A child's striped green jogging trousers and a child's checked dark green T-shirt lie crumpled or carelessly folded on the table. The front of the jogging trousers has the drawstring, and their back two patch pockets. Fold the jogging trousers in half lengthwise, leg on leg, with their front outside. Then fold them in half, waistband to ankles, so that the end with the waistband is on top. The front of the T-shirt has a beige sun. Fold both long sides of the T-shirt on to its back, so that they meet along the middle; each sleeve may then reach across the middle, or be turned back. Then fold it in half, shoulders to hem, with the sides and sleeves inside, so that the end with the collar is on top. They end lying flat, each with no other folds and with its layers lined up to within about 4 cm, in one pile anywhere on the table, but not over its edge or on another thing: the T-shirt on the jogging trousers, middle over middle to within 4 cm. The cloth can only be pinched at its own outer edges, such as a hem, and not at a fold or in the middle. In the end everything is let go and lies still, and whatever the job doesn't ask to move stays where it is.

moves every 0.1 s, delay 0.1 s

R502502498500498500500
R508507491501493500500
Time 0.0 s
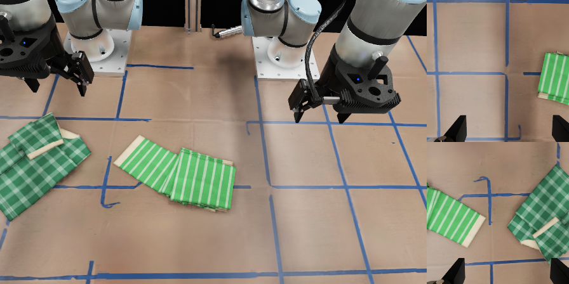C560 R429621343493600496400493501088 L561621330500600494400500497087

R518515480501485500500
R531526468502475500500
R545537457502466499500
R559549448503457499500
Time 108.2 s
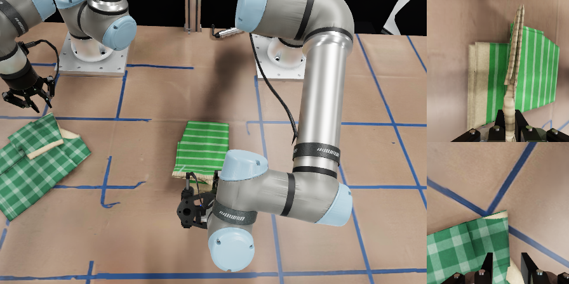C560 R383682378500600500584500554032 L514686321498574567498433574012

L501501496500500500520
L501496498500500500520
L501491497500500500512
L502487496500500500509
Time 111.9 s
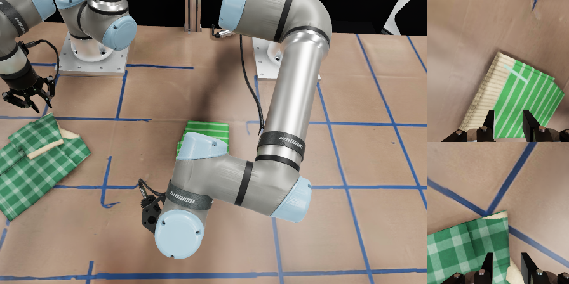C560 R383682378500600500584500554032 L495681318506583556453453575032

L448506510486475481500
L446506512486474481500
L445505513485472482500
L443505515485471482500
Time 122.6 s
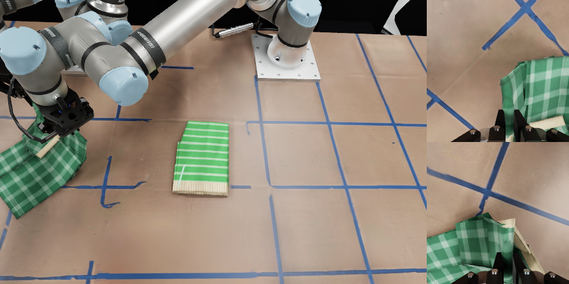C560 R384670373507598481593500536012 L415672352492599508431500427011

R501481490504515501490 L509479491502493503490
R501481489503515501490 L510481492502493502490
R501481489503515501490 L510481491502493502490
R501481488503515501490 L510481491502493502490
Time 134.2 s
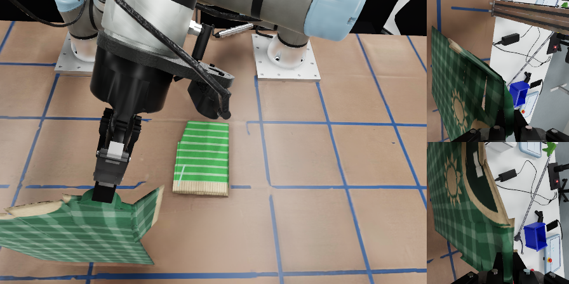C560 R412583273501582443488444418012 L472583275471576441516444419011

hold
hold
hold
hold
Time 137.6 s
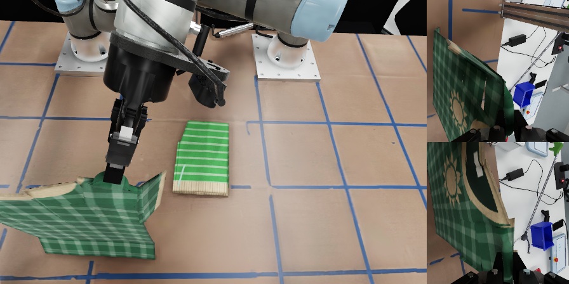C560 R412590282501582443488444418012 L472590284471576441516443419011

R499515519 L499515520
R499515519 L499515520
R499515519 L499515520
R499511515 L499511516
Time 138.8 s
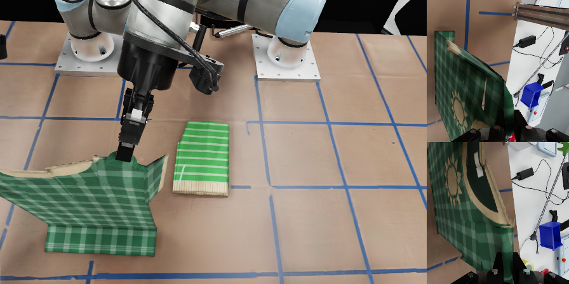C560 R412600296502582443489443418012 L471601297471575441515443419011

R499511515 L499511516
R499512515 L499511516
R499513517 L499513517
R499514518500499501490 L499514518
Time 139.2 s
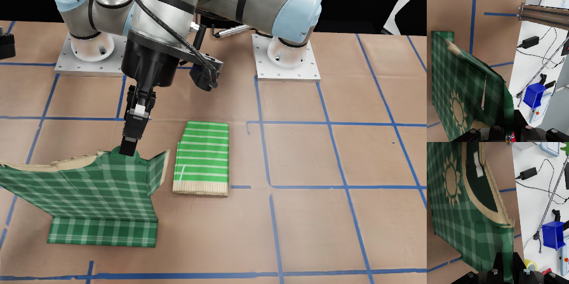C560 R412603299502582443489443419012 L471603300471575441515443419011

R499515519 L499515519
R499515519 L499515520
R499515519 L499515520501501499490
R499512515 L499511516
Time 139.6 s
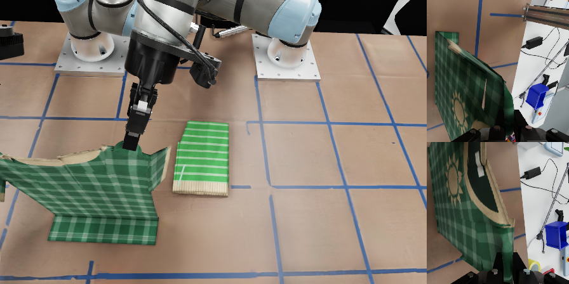C560 R411607304502582443490443418012 L471607305471575441515443419011

R499511515 L499511516
R499512516501500500490 L499511516
R499512517502500501490 L499512518502500499490
R499513519 L499513519
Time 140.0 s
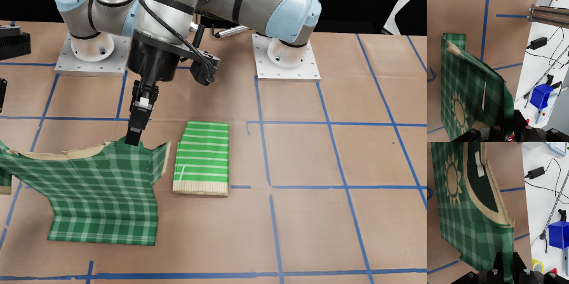C560 R411609307502582443490443418012 L471609309471576442514444419011

R499514519502499501490 L499514520502500499490
R498515520 L499514520502500498490
R498515520502499501490 L499514521502500498490
R499512516 L499511516
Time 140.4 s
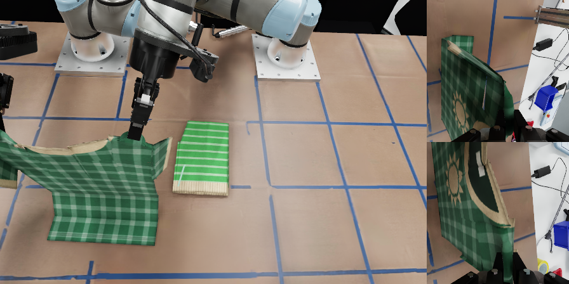C560 R411613313502583445491445417012 L471613314472578444514445418011

R499511516503499501490 L498511517503501498490
R499511516503498501490 L498511517504501498490
R499512518504498501490 L498512519505501497490
R499513520505498501490 L498513520505501497490
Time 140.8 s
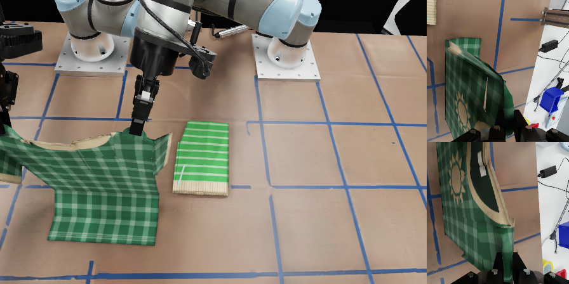C560 R411615316502584446492446416012 L470615317473579445512446417011

R499514521505498501490 L498514521505501497490
R499514521505498502490 L498514522506501497490
R499514521505498502490 L498514522506500497490
R499511517504498502490 L499511518505500497490
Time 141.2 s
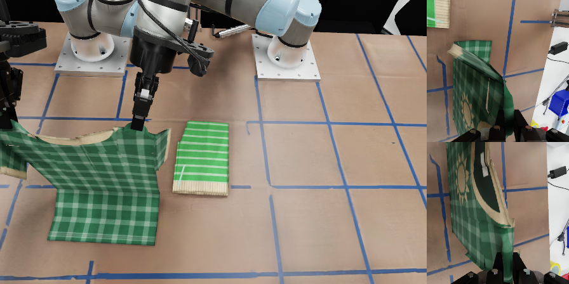C560 R411618321502586449494449414012 L470619322474582449511450414011

R499511517505498501490 L499511518505500497490
R498511517505498501490 L499511518505501497490
R498512519506498501490 L498512519506501496490
R498513520506497502490 L498512521506501496490
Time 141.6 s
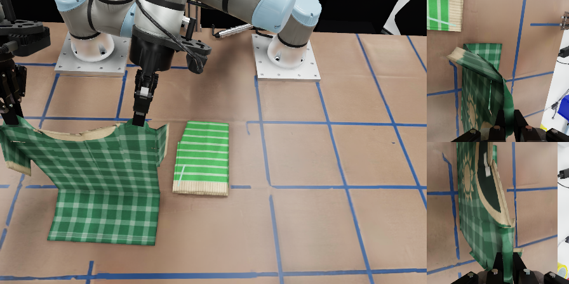C560 R411621326502588453497453412012 L470622327476585453509454412011

R499513521506497502490 L498513522506501496490
R499513521506497502490 L498512522506501496490
R499514522507497502490 L498513522506501496490
R499511517505498501490 L498510518505501497490
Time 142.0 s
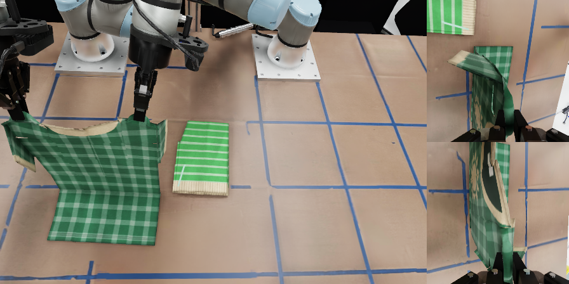C560 R411624330502590457499457410012 L469624331479588457507457410011

R499511517505498501490 L498511518506501497490
R499511518505498501490 L498511518506501496490
R498512519506497501490 L498512520506502496490
R498513520506497502490 L498512521506502496490
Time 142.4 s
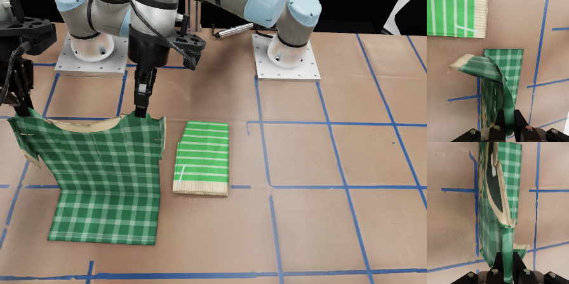C560 R411627335502592462502462408012 L469628337481591462505462407011

R498513521507497502490 L498512521506502496490
R499513521507497502490 L498512521506502496490
R499513522507497502490 L498512522507501496490
R499511517505498501490 L498510518505501497490
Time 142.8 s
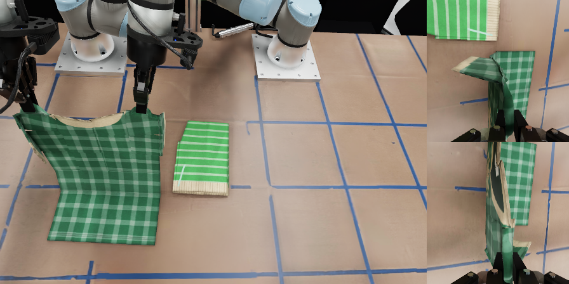C560 R410630339501594466504466406012 L468630341483593466502466406011

R499511518505498501490 L498510518505501497490
R499511518505498501490 L497510518505501497490
R499512519506497501490 L497511519506502497490
R499513520506497501490 L498512521506502496490
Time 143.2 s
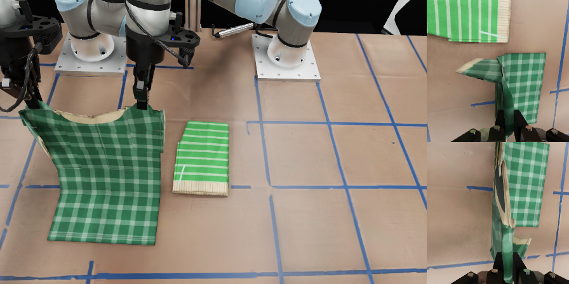C560 R410632343501596470507470405012 L468633345485594471501470404011

R499513521506497501490 L497513521507502496490
R499513521506497501490 L497513522507502496490
R498513522506497501490 L497513522507502496490
R498511517505498501490 L497510517505502497490
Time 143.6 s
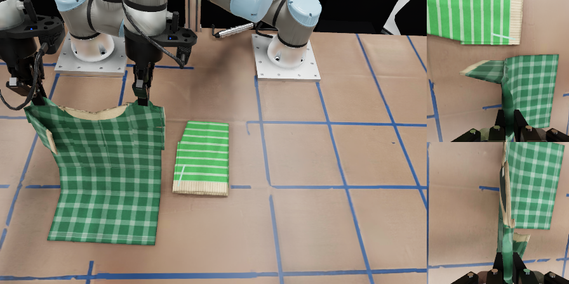C560 R410636349501597476510476403012 L467636351488597477498476403011

R498511518505498501490 L498510517505502497490
R499511518506497501490 L497511518505502497490
R499512519506497501490 L497512519505502497490
R499513520506497501490 L497513521506502497490
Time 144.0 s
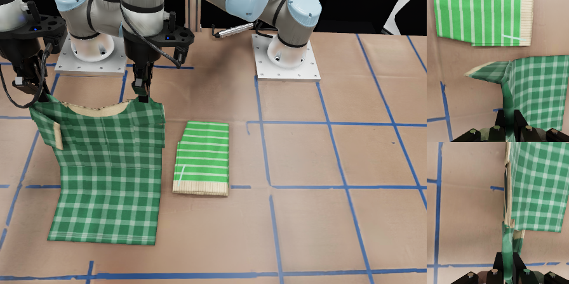C560 R410638353501598480512480403012 L467638355490598481496480402011

R499513521506497501490 L497514522506502497490
R499513522506497501490 L498514522507502496490
R499513522507497501490 L498515523507502496490
R499511517505497501490 L498512518506502497490
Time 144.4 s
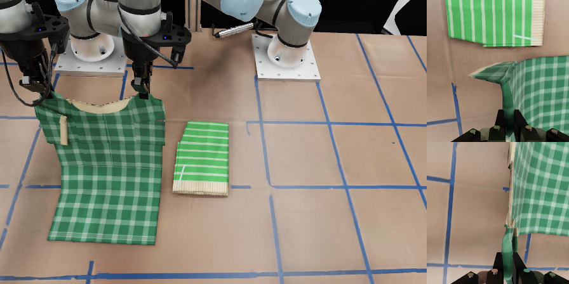C560 R410641358501599485515485402012 L467641360493599486494485401011

R498511517505497500490 L497511517505502497490
R498512517505497500490 L497511517505502498490
R497513518505497500490 L496512518505502498490
R497514519505497501490 L496513520505502497490
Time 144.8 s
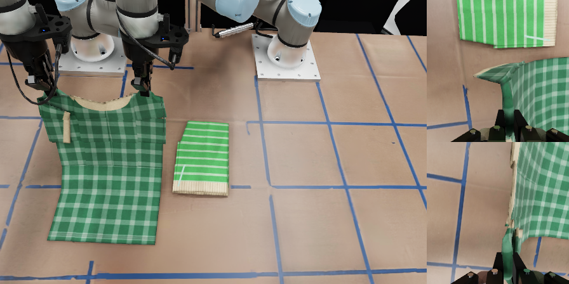C560 R410643362501599489517489402012 L466643364495599490492489401011

R497514519506497501490 L496515521505502497490
R497514520506497501490 L496516522505502497490
R497514520506497501490 L496516522505502497490
R498511515504498500490 L497512517504501498490
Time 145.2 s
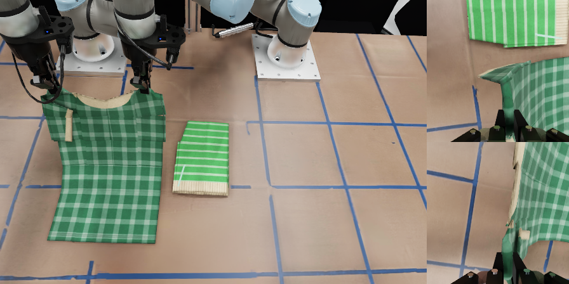C560 R409647366500600493519493402012 L465646368497600493491493401011

R497512514503498500490 L496513516504501498490
R496512513503498500490 L495514515503500498490
R494514513503497500490 L494515516503500499490
R493515513503497500490 L493517517503500499490
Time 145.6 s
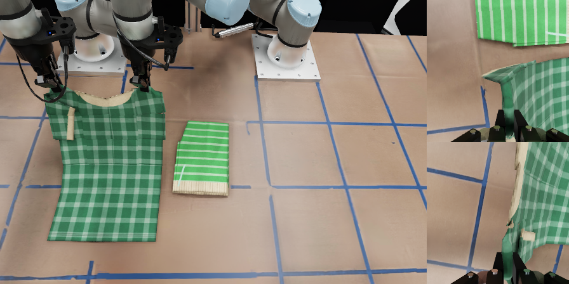C560 R409650370500600497522497402012 L464650373498600497490497401011

R493516514502496500490 L492517518
R493517514502496500490 L491518518503500499490
R493516513502497501490 L492517518
R492517512502497501490 L491518517
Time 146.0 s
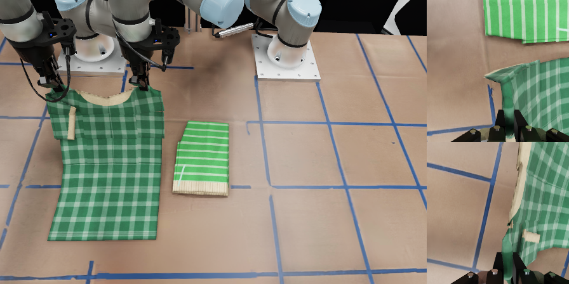C560 R407653373501600499524498403012 L463653376499600499490498401011

R491517511501497501490 L490518516501499499490
R490517510501497500490 L490519515
R489518510500497500490 L489519515501498499490
R489518509500497500490 L489519515
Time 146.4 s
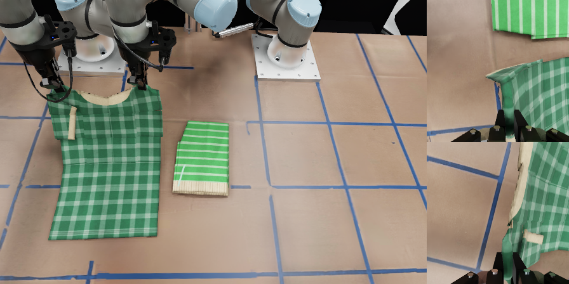C560 R405657376500600500527500404012 L461657380499600500490500400011

R489518509500496500490 L489519515
R490518509500496500490 L489519515500498500490
R492514507 L492515511
R492514507 L492515511
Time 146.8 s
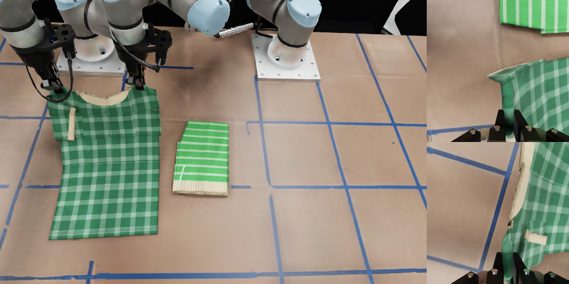C560 R403661378500600500530500405012 L458661384500600500492500400011

R492514507500498500490 L491516511500498500490
R491515507500497500490 L490517513
R490517508500497500490 L490518514
R490517508500497500490 L489519514500498500490
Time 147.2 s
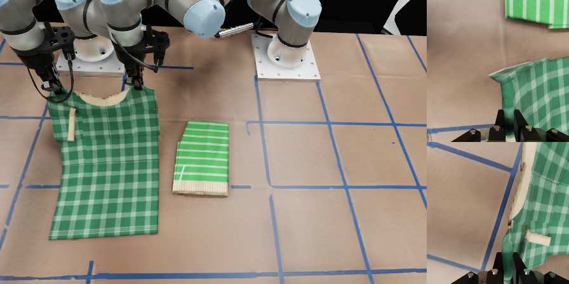C560 R401665380500600500532500405012 L456665386500600500493500400011

R490518508500497500490 L489519514
R490518509500497500490 L489519514500498500490
R492514507 L492515511
R492514507500497500490 L492515511
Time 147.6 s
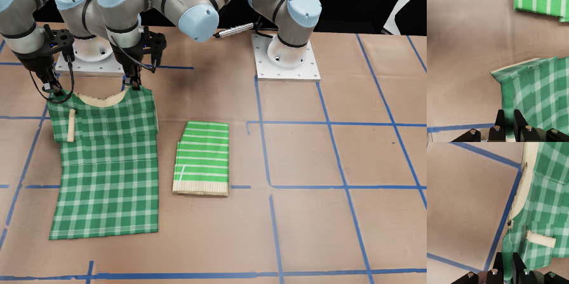C560 R398669382500600500534500406012 L453669390499600500495500400011

R491515506500497500490 L492516511500498499490
R491516506500497500490 L491517512
R490518507500496500490 L490519513
R490519507500496500490 L489520513
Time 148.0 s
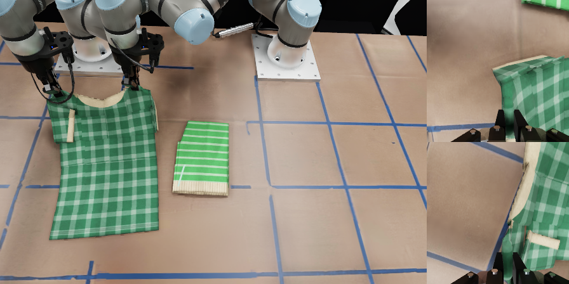C560 R396673383500600500537500407012 L451673392500600500496500400011

R490519507500496500490 L489520513501499500490
R491518507500497500490 L490519512
R492515506 L492516510501499500490
R493514505500498500490 L492515510
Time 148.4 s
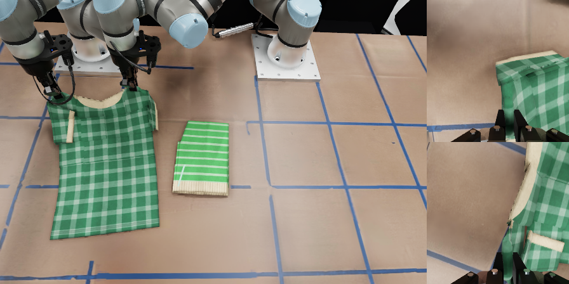C560 R394676385500600500539500408012 L449676395500600500497500400011

R494513505 L493514509
R494513504500498500490 L493513508500499500490
R494512504500497500490 L494513508
R495511503 L494512507
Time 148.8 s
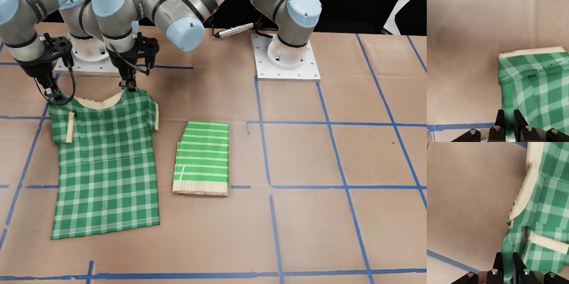C560 R393680386500600500541500409012 L447679397500600500498500400011

R495511503 L495512506
R495510503 L495511506
R496509503500498500490 L496510505
R496508502 L496509505
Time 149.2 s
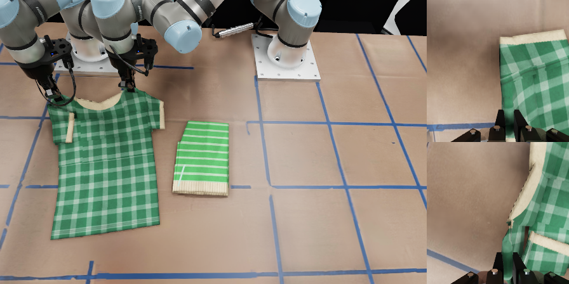C560 R392682387500600500543500410012 L446682398500600500498500400011

R497507502 L497508504
R497507502 L497508504500499500490
R497506502 L497507504
R498505502 L498506503
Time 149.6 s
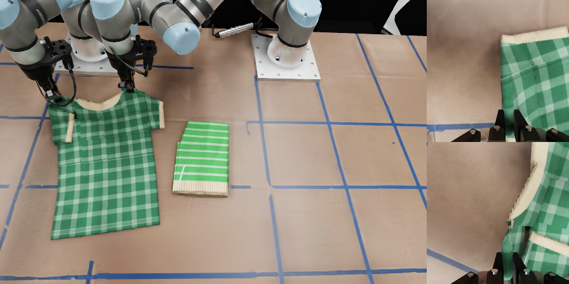C560 R391684387500600500544500410012 L445684399500600500499500400011

R498505501 L498506503
R498504501500499500490 L498505503
R498504501 L498505502
R498504501 L498505502
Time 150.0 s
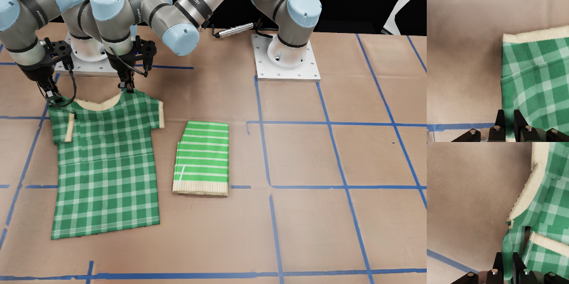C560 R390685388500600500544500410012 L445685400499600500499500400011

R498504501 L498505502
R498504501 L498505502
R498504501 L498505502
R498504501500499500490 L498505503
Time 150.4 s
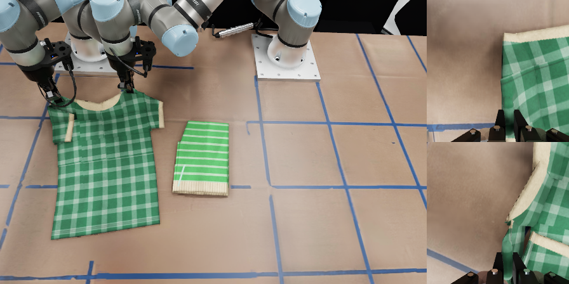C560 R390686388500600500545500411012 L444686400499600500499500400011

R499504501 L498505503
R499505501 L498505503
R499505501 L498505502
R499504502 L499504502
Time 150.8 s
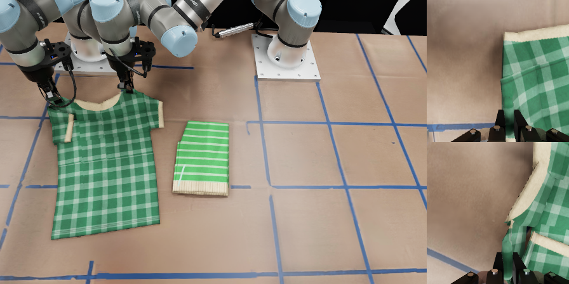C560 R389686388500600499545499411012 L444686401499600500499500400011

R500504502 L499503501
R500503502 L500502501
R500503502 L500502501
R500502502
R501502502
R501502502
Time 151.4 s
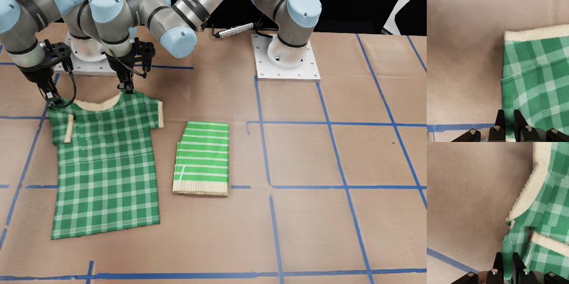C560 R389687388500600499546499411012 L443687401500600500499500400011

R501502502
R501502502
R501502502
R501502502
R501502502
R501502501
R500501501
R500501501
hold
R500501501501500500514 L500499500500500500514
R500500501501500500511 L500498500500500500511
R500499501501500500520 L500498500500500500520
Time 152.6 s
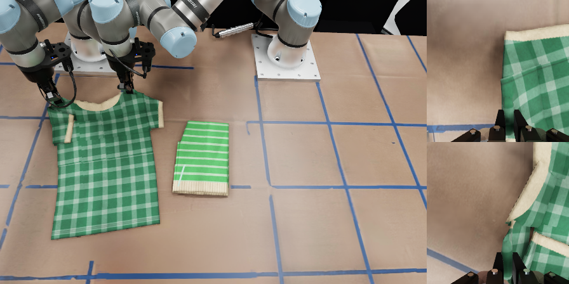C560 R389687388500600499546500411012 L444687401500600500499500400011

R500498501500500500520 L500497500500500500521
R500492500500500500514 L500491500500500500512
R500487500500500500509 L499486500500500500509
R500482500 L499480499
